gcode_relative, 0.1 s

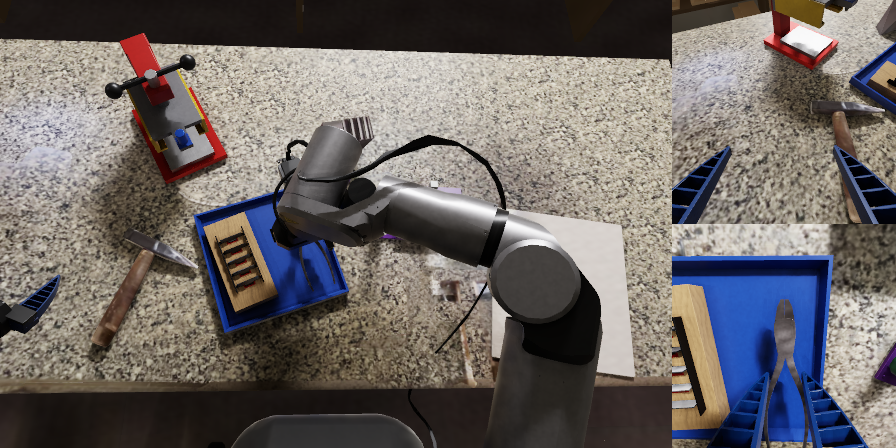R 418 -9 54, 11 6 -99, 34 -94 -2, 33. L 336 426 130, 75 -29 -60, -35 -94 1, 102. Camera 156 -12 848, 34 -6 -94, -1 -100 6

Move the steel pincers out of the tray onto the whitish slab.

T1 G91 G1 X-9.0 Y-25.9 Z0.7 A1.0 B0.9 C0.2 S0.0
